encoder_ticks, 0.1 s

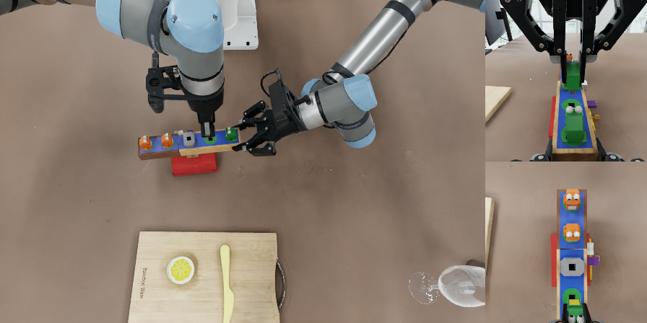R joints 35 -36 86 -102 113 -211, 489 -27 165, 0 -1 -100, -100 -7 0, 18. L joints -36 -131 -55 -192 -119 -10, 485 37 98, 7 -86 -51, -100 -7 -2, 49. Camera 848 10 803, -39 5 -92, 5 100 4
2449,1634,3031,891,3332,-350,18,1642,557,1424,-134,693,1933,49

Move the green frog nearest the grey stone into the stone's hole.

2449,1635,3033,890,3331,-350,0,1642,557,1425,-134,693,1932,9
